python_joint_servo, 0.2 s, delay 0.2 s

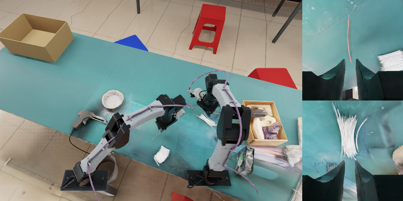R joints -3 109 83 -63 0 -49, 334 -354 74, 3 0 -100, 71 -70 2, 16. L joints -56 142 132 -76 2 -3, 248 -79 55, 1 -8 -100, -80 -60 4, 17. Camera -135 -22 978, 53 0 -85, 0 -100 0
right.servo_j([-0.048, 1.901, 1.457, -1.100, 0.001, -0.849])
right.gripper.move(0.016)
left.servo_j([-0.980, 2.476, 2.306, -1.330, 0.035, -0.057])
left.gripper.move(0.017)

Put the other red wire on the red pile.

right.gripper.move(0.017)
left.servo_j([-0.985, 2.523, 2.349, -1.350, -0.002, -0.079])
left.gripper.move(0.018)
